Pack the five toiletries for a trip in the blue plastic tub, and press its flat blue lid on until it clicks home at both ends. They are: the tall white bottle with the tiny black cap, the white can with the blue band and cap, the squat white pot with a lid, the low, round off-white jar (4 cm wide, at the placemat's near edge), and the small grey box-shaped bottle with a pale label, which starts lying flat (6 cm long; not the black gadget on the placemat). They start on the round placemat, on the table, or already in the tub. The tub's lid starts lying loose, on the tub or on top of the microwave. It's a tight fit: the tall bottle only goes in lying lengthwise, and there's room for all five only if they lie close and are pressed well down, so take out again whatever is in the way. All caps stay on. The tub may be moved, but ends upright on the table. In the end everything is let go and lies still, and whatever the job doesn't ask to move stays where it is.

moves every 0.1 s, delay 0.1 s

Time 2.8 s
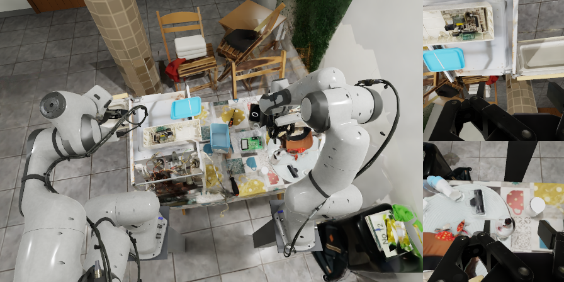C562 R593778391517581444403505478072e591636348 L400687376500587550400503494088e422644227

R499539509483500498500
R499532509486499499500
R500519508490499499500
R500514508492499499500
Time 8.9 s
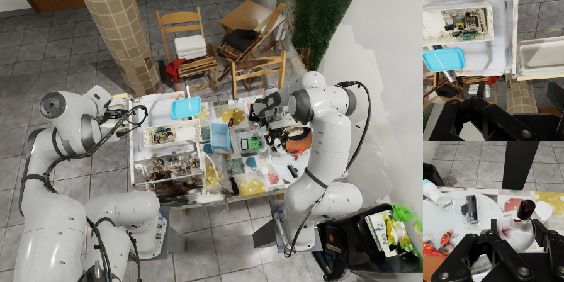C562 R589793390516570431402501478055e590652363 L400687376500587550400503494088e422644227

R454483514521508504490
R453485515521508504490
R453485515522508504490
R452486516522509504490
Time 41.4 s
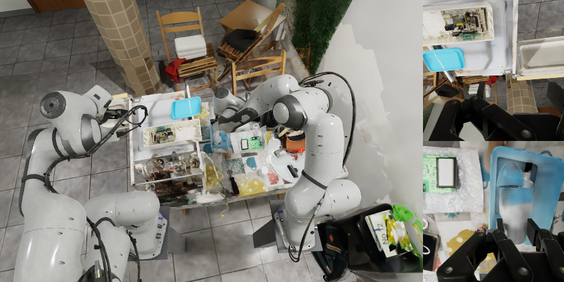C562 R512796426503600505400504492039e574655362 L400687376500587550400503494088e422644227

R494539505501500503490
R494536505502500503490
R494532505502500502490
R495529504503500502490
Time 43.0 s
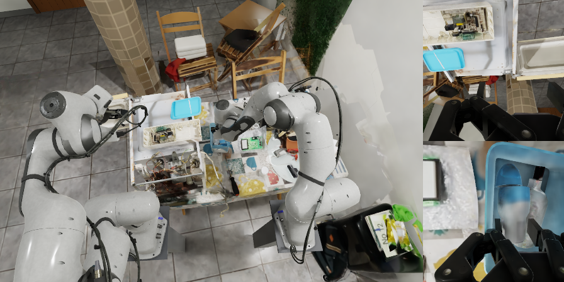C562 R512814425501600507400502492044e570666367 L400687376500587550400503494088e422644227

hold
hold
hold
hold
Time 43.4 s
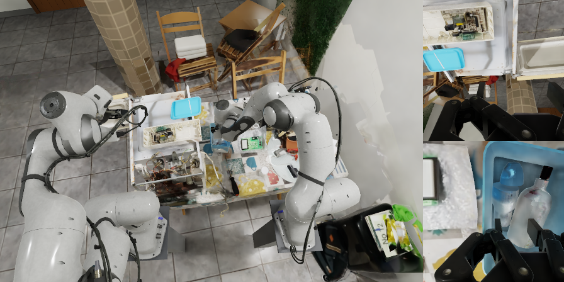C562 R511814426501600507400502492044e570667367 L400687376500587550400503494088e422644227

hold
hold
R500491498
R499484498
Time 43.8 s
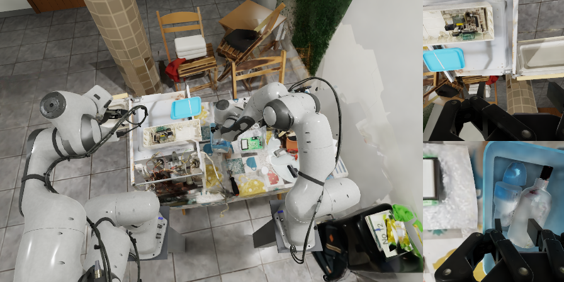C562 R511814426501600507400501492044e570666367 L400687376500587550400503494088e422644227

R499476498
R500469497
R503473496
R506479492
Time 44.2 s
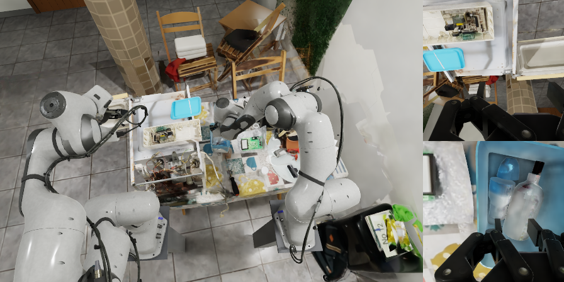C562 R509809428499600508400499492044e571665367 L400687376500587550400503494088e422644227

R508486490498499497500
R508491489498499497500
R507493490498500497500
R507493491498500497500
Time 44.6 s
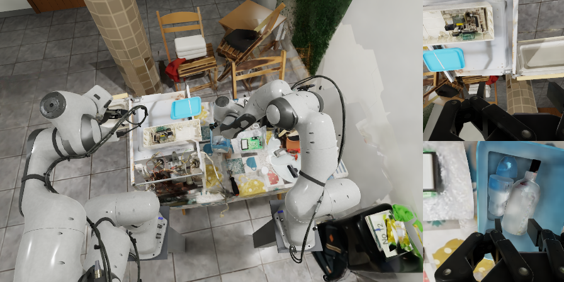C562 R509807427499600508400500492044e571663366 L400687376500587550400503494088e422644227

R506493493
R504493495
R501495497
R500498498
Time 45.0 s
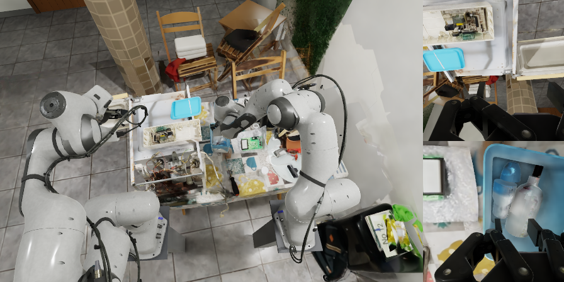C562 R511805425501600507400502492044e572661365 L400687376500587550400503494088e422644227

hold
R499503500
R499503501
R500503502
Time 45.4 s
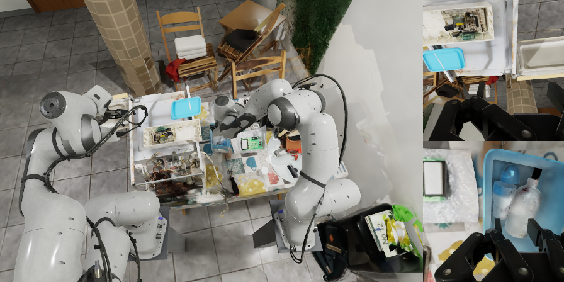C562 R511805424501600506400502492044e571660364 L400687376500587550400503494088e422644227

R500502503
R500502503
R500502503
R499502502
R498502502
R498502502
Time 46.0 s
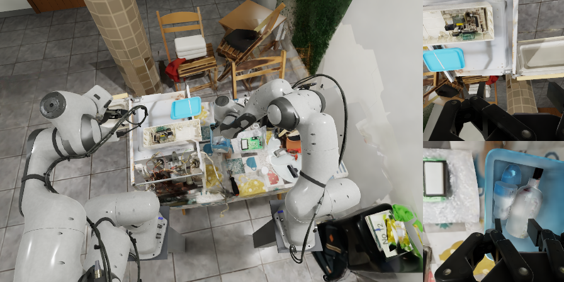C562 R511805425502600507400502492044e571660364 L400687376500587550400503494088e422644227

R498502502
R498501502
R498501502
R498502502
R499502501
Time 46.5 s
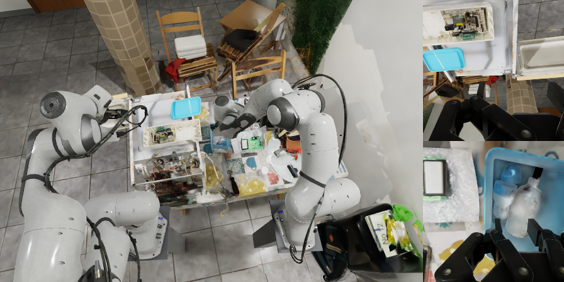C562 R511805425502600507400502492044e571660364 L400687376500587550400503494088e422644227

R499502500
hold
hold
hold
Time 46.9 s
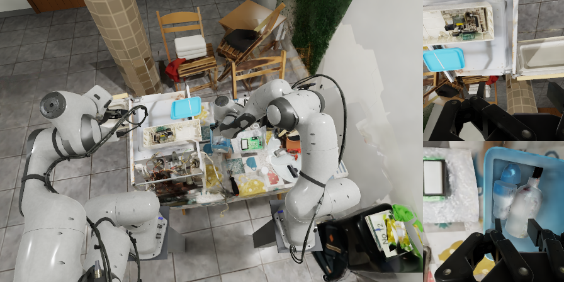C562 R511806425502600507400502492044e571660365 L400687376500587550400503494088e422644227

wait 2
R500487500499500505500
R501475500498500510500
R504462498497499514500
R510451495496499516500
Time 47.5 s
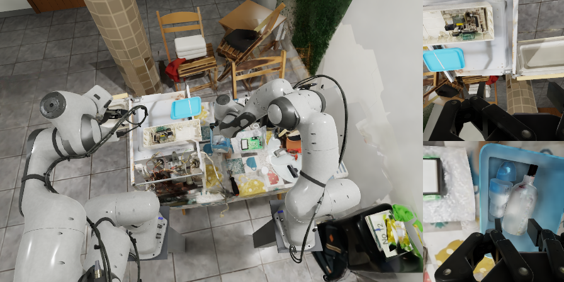C562 R509804426497600506400497493044e574660365 L400687376500587550400503494088e422644227

R523454485493498511500
R533461475490497507500
R541473466486495501500
R544482461484494497500
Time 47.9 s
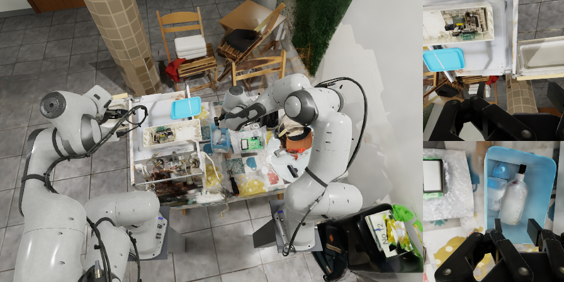C562 R516793425484599497402484493044e587654364 L400687376500587550400503494088e422644227

R544487461483494495500
R543490461483494494500
R542492461483494494500
R542494462483494494500
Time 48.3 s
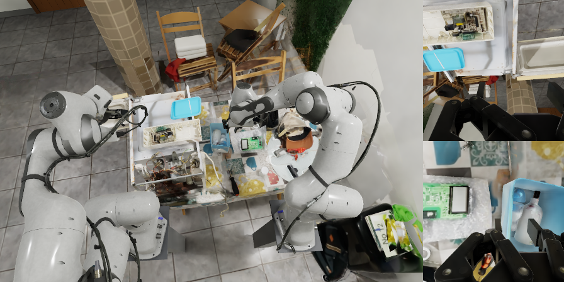C562 R526793418488598482401487491044e594652363 L400687376500587550400503494088e422644227

R541496462483494494518
R540498462483495494518
R537503462483495494515
R536507463483495495506
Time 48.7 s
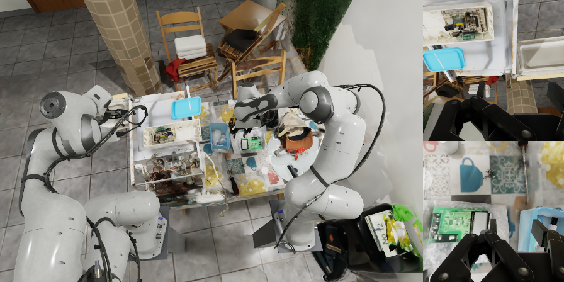C562 R539794407497593463401492488063e597653364 L400687376500587550400503494088e422644227

R534512464483495495500
R533515465483496496500
R532516467483496496500
R532516468483496496500
